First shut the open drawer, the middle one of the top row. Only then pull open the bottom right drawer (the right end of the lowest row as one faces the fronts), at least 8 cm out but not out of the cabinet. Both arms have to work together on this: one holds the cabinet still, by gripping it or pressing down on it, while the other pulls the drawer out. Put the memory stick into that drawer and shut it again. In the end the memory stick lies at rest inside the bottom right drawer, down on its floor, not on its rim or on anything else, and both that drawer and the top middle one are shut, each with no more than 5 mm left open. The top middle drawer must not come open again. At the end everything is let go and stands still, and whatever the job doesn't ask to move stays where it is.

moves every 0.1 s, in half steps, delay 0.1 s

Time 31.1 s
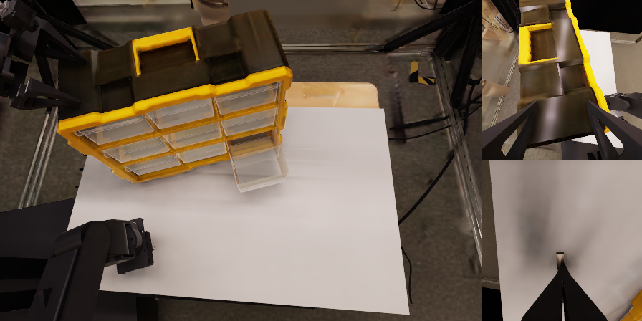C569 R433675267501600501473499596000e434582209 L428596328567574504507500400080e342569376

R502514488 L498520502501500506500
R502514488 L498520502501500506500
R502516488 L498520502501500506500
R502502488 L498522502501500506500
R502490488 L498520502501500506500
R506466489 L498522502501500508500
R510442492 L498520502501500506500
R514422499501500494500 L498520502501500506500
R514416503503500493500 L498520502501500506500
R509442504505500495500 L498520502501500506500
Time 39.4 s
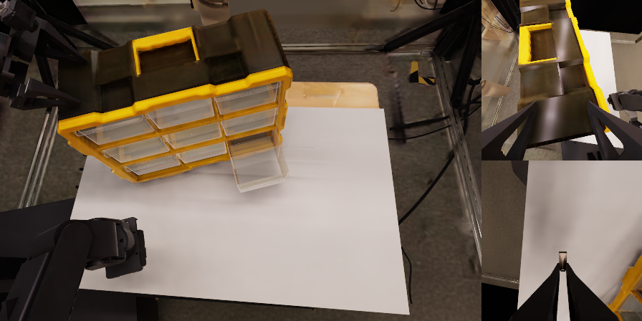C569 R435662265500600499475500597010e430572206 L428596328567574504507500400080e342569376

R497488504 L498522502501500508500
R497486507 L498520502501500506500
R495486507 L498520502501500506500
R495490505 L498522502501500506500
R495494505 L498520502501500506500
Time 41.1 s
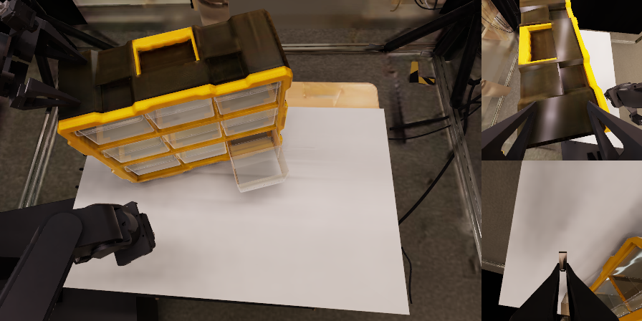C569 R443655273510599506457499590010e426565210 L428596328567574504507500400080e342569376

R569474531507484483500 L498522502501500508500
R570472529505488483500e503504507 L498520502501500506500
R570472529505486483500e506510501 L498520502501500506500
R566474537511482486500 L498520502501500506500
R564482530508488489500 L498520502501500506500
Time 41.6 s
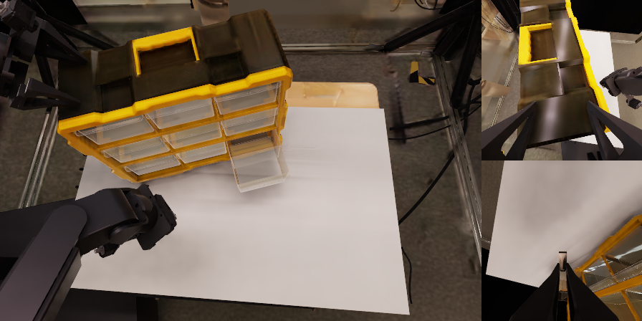C569 R456647282522596515440501580010e424564212 L428596328567574504507500400080e342569376

R566486527506488487500 L498520502501500506500
R572486530507484485500 L498520502501500506500
R565490524506488489500e518530501 L498522502501500508500
R569488525506488487500e522536502 L498520502501500506500
R565486534510484490500 L498520502501500506500
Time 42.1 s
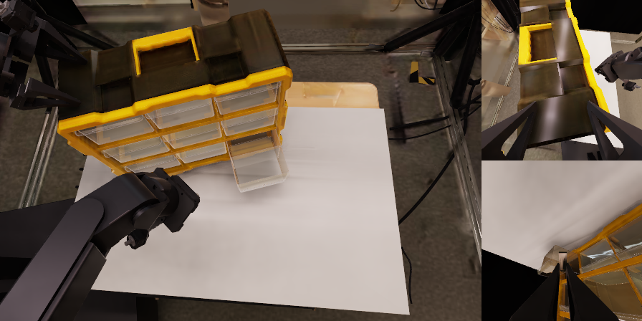C569 R469641291530592525427506568010e425566214 L428596328567574504507500400080e342569376

R569482525508488487500 L498520502501500506500
R572482528509486485500 L498522502501500506500
R573490532509484485500 L498520502501500506500
R571498525506490487500 L498520502501500506500
R573506524506488487500e521552520 L498520502501500506500
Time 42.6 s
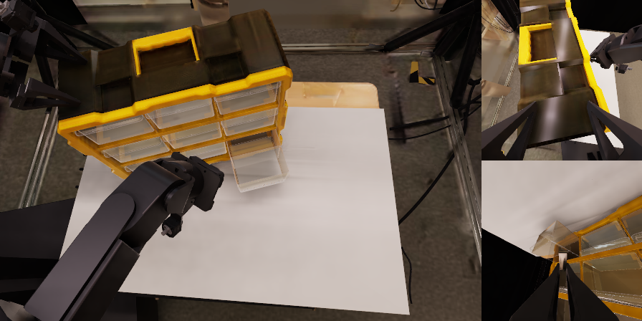C569 R482635300535586538415511552010e428571217 L428596328567574504507500400080e342569376

R578506529509484485500e522560526 L498520502501500506500
R564516518509494494500 L498520502501500506500
R559524511504498491500 L498520502501500506500
R554526518504492491500 L498520502501500506500
R548546515 L498522502501500506500
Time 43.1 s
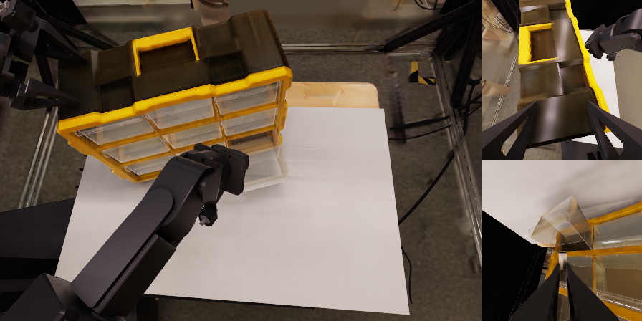C569 R493635308537579549410518539010e430581224 L428596328567574504507500400080e342569376

R540562505500506498500 L498520502501500506500
R531562500e510554520 L498520502501500506500
R529558499e509552520 L498520502501500506500
R518542501501504504500 L498520502501500506500
R516536501 L498520502501500506500
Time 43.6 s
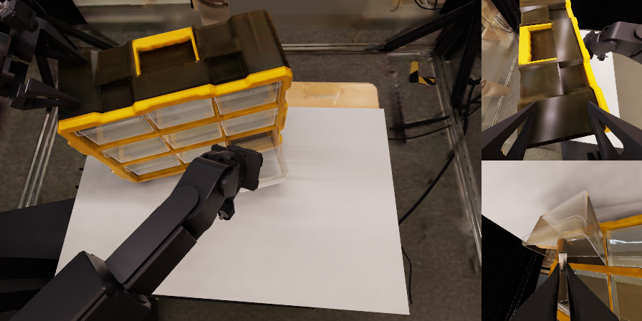C569 R499645312538578549410520538010e431591231 L428596328567574504507500400080e342569376

R518530499 L498520502501500506500
R521538496 L498522502501500506500
R515540495 L498522502501500506500
R516534493 L498522502501500508500
R516528493 L498522502501500508500
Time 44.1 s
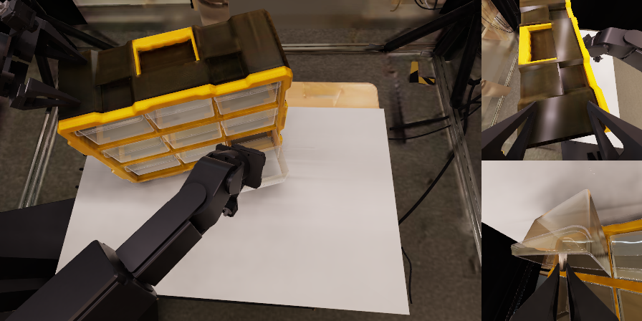C569 R500650315537578550409519538010e431595235 L428596328567574504507500400080e342569376

R516530491 L498520502501500506500
R514534492 L498520502501500506500
R514536492 L498520502501500506500
R514530492 L498522502501500506500
R510522490 L498520502501500506500
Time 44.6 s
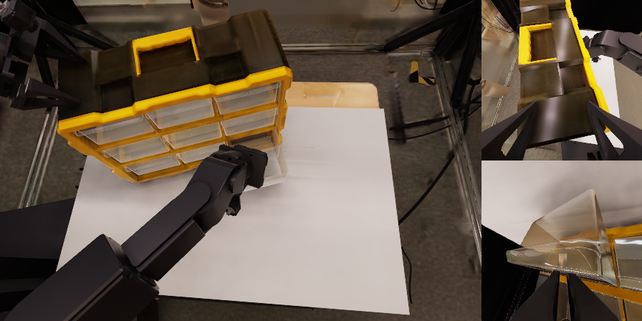C569 R501653315537578550410519538010e430598238 L428596328567574504507500400080e342569376

R508518489e505514493 L498520502501500506500
R508518489 L498520502501500506500
R503518493503504505500 L498520502501500506500
R508520487 L498520502501500506500
R504516491 L498520502501500506500
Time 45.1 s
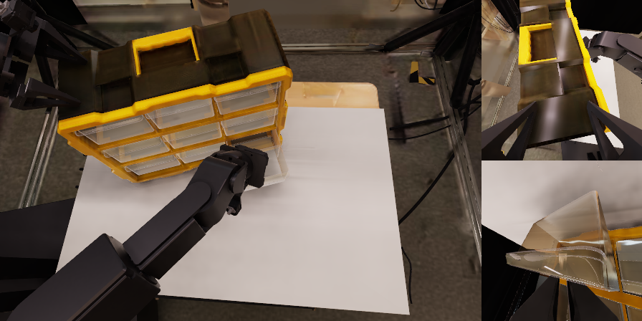C569 R501654316538578549410520539010e430599238 L428596328567574504507500400080e342569376

R505508493 L498520502501500506500
R505502493 L498520502501500506500
R507500493 L498522502501500506500
R505500495 L498522502501500506500
R505500495 L498520502501500508500
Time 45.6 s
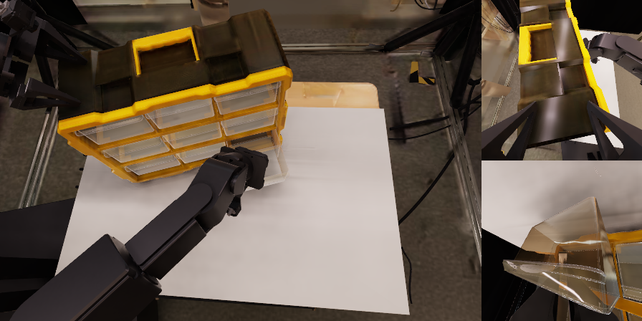C569 R501655315538578549410519539010e430600238 L428596328567574504507500400080e342569376

R503500496 L498520502501500506500
L498520502501500506500
L498520502501500506500
R497500504 L498520502501500506500
R497500504 L498520502501500506500
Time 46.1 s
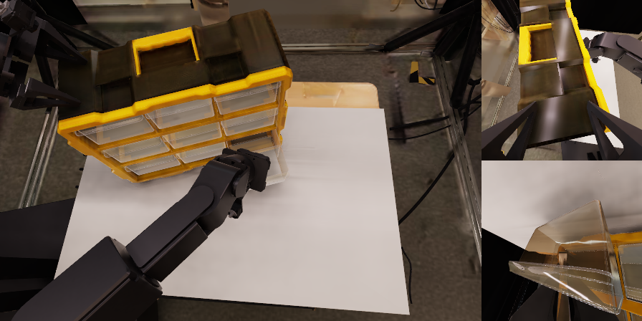C569 R502655314538578549410519540010e431600237 L428596328567574504507500400080e342569376

R497500504 L498520502501500506500
R497500504 L498520502501500506500
R497500504 L498522502501500508500
R497500504 L498522502501500506500
L498520502501500506500
R500500500500500500508 L498522502501500508500
R500500500500500500508 L498522502501500506500
R500500500500500500506 L498520502501500506500
L498520502501500506500
L498520502501500506500
L498520502501500506500
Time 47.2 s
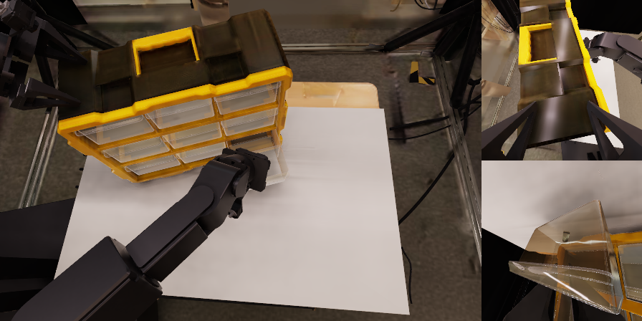C569 R502655314538578549410519540017e431600237 L428596328567574504507500400080e342569376

R495484493502498500500 L498522502501500508500
R488466486504496501500 L498520502501500506500
R478436474508494499500 L498520502501500506500
R473408469510492500500 L498520502501500506500
R478420455518484501500 L498520502501500506500
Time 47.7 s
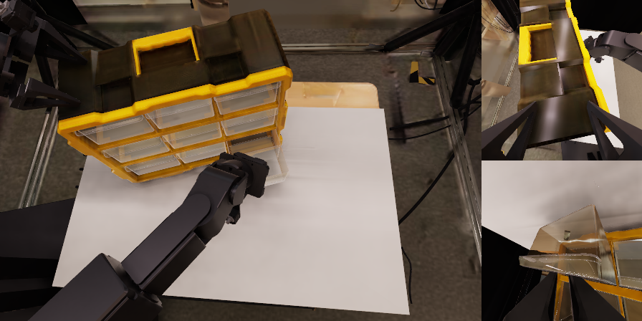C569 R501650310537577552410517540017e433596228 L428596328567574504507500400080e342569376

R490450445524482500500 L498520502501500506500
R496484444518488503500 L498520502501500506500
R505498440518490503500 L498520502501500506500
R500502445524484504500 L498520502501500506500
R499512451517488505500 L498522502501500506500
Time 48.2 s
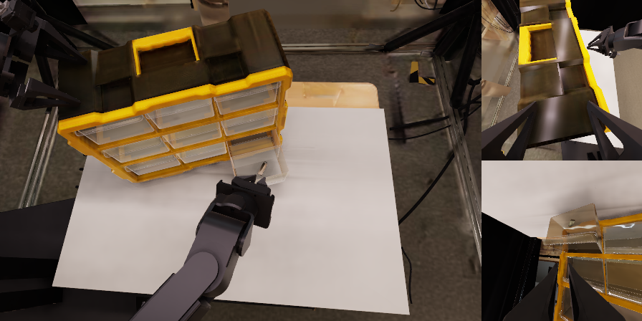C569 R501639297529565570405510531017e437592208 L428596328567574504507500400080e342569376

R513534443519492506500 L498522502501500508500
R506544454526484503500 L498522502501500506500
R512540466515494505500 L498520502501500506500
R519548477507502503500 L498520502501500506500
R510540500512498500500 L498520502501500506500
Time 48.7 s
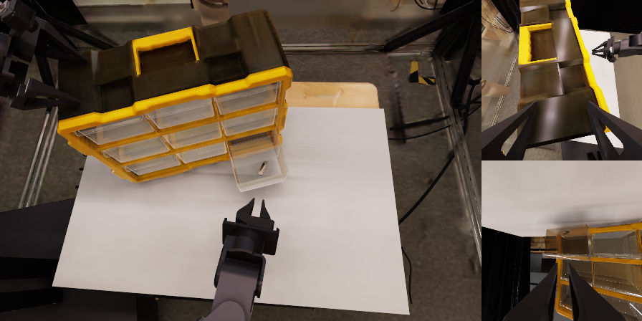C569 R501649288518553583402502521017e440602200 L428596328567574504507500400080e342569376

R503534517508498501500 L498520502501500506500
R494530533 L498520502501500506500
R485502550 L498520502501500506500
R489486551 L498522502501500506500
R489484557e495488550 L498520502501500506500
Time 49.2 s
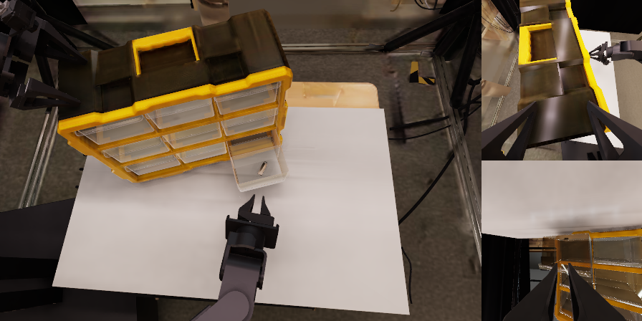C569 R500655294517549585402500519017e440607205 L428596328567574504507500400080e342569376

R490486567 L498520502501500508500
R484490576 L498522502501500506500
R481480580 L498522502501498506500
R486480565 L498522502501500508500
R488482555 L498522500501500508500
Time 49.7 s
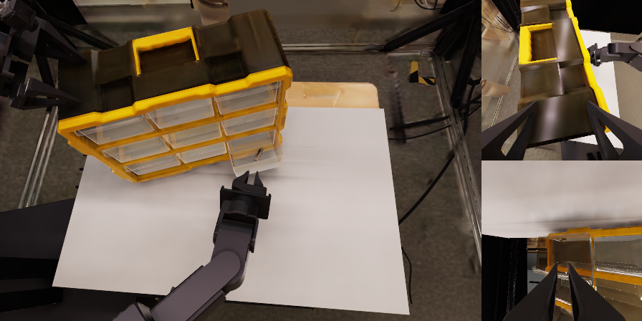C569 R497656308517551584402501520017e438607217 L428596328567574505507499400080e342569376

R493482548 L498522502501500506500
R492484545 L498522500501500508500
R493484539 L498522502501500508500
R496484530 L498520502501500506500
R497484526 L498520502501500506500
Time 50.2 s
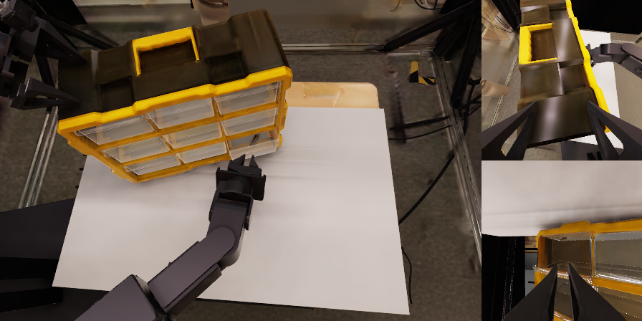C569 R495655317517551584402501519017e436608226 L428596328567574505507499400080e342569376

R498484524 L498522500501500508500
R496484524 L498520502501500508500
R496484524 L498520502501500506500
R493484525 L498520502501500506500
R494484521 L498522502501500508500
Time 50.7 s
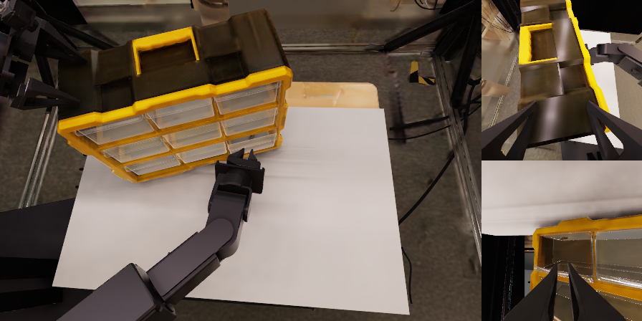C569 R495655321518551584402501520017e435609230 L428596328567574505507499400080e342569376

R495484515 L498520502501500508500
R495484513 L498520502501500506500
R496484511 L498520502501500506500
R496484509 L498520502501500508500
R496484509 L498520502501500508500
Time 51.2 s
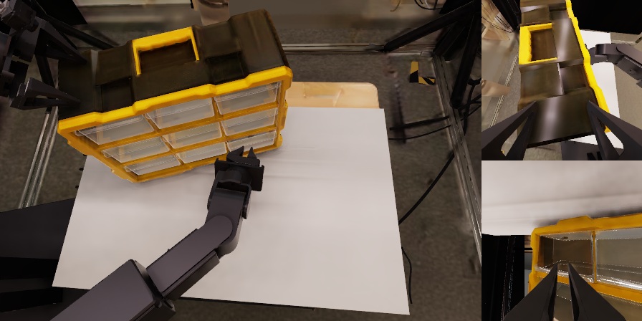C569 R495655322518550585402501520017e434609231 L428596328567574505507499400080e342569376

R496488509 L498520502501500506500
R497490507 L498520502501500506500
R497490506 L498520502501500508500
R497492504 L498522502501500508500
R500494500 L498520502501500506500
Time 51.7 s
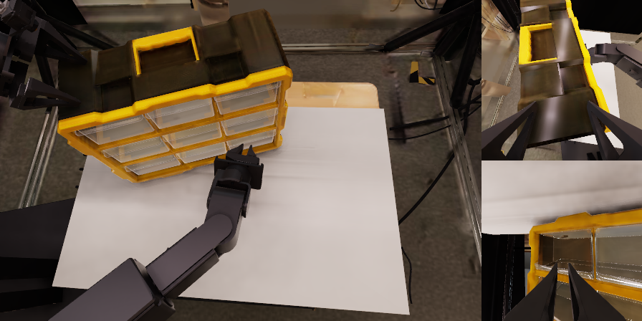C569 R494654323517549585402500520017e434609231 L428596328567574505507499400080e342569376

R502494500 L498520502501500506500
L498520502501500508500
L498520502501500508500
L498520502501500506500
L498520502501500506500
R504488480500500500540 L492502501501500506500
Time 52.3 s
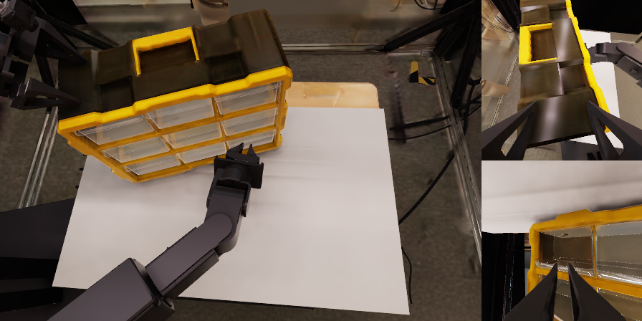C569 R494653323518549585402501520017e434608230 L428596328567574505507499400080e342569376

R508476459500500500540 L488484500501500508500
R507462438500496500529 L484462497
R518460424500500500510 L489442496
R521468429 L495432495499500494500
R513476443 L499436496499498492500
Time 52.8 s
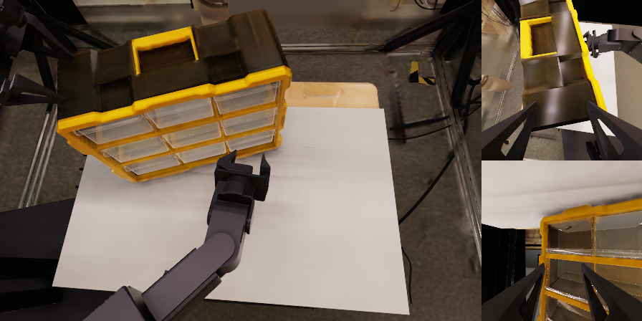C569 R497645313518549586402501519058e437603221 L424592328562578505507501400080e340567375

R504492470 L503456496499498494500
R498500487 L505468495
R499506492 L505478497
R500504490 L503478496
R502506490 L503478496
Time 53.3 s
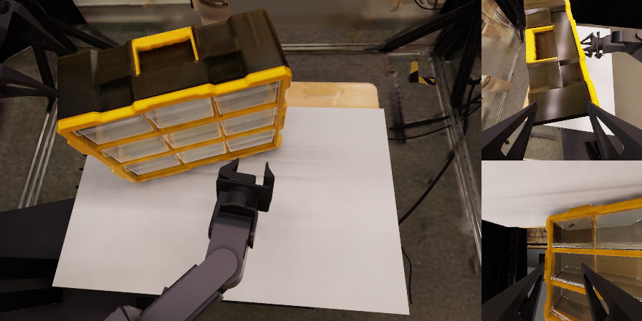C569 R498643309518549586402501520059e438601215 L423588328563577505507500400080e338565374

R502504490 L503484496
R506504487 L502490498
R504504491 L500494498
R501504496 L500496498
R498504502
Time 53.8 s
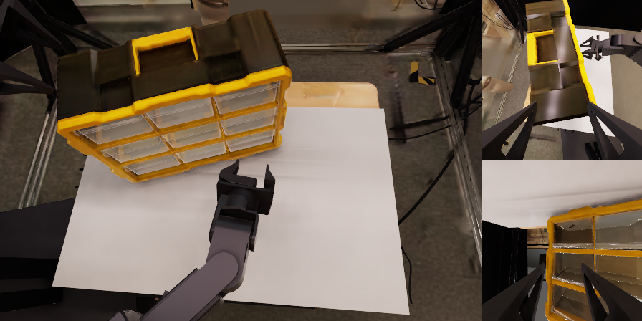C569 R498643307518549586402501520059e438601214 L424586328564577505508500400080e338564373

hold
hold
hold
hold
hold
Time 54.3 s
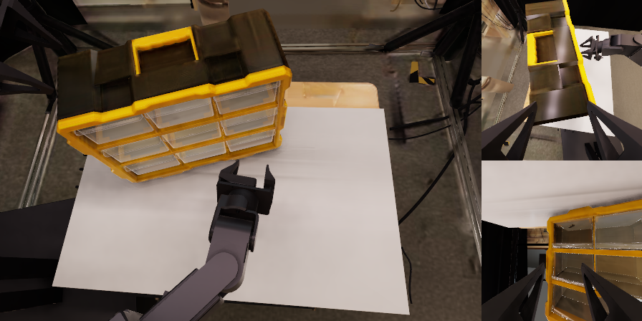C569 R498643307518549586402501520059e438601214 L424586327564577505507500400080e338564373

hold
hold
hold
hold
hold
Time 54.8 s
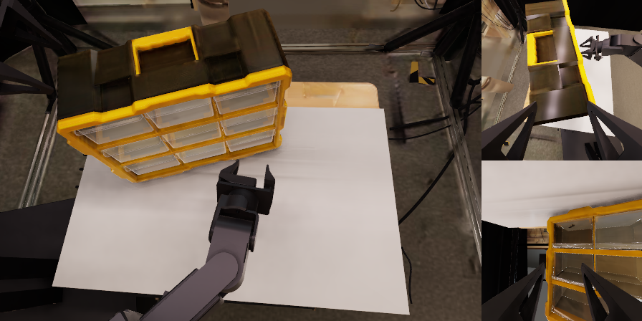C569 R498643307518549586402501520059e438601214 L424585327564577505507500400080e338564373

hold
hold
hold
hold
hold
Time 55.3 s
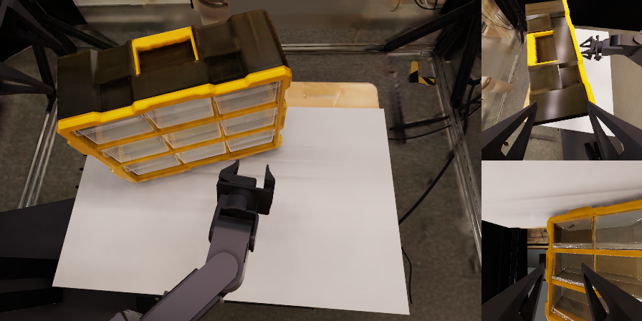C569 R498643307518549586402501520059e438601214 L424585327564577505507500400080e338564373

done
